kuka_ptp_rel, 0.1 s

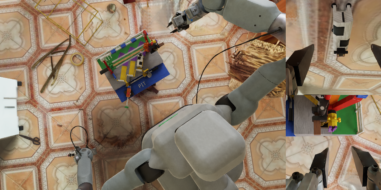R joints 93 45 -143 99 69 4 -49, 479 -255 542, 21 45 -87, 98 -5 21, 32. L joints 75 -10 18 -81 36 17 29, 196 701 101, 14 48 -87, -95 30 2, 75. Camera 223 91 1533, 4 -3 -100, -56 -83 0

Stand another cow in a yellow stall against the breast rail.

R: GRIP(32.5)
L: PTP_REL {A1 -0.55, A2 -1.43, A3 0.01, A4 2.15, A5 1.18, A6 -0.63, A7 -0.42}
L: GRIP(64.2)
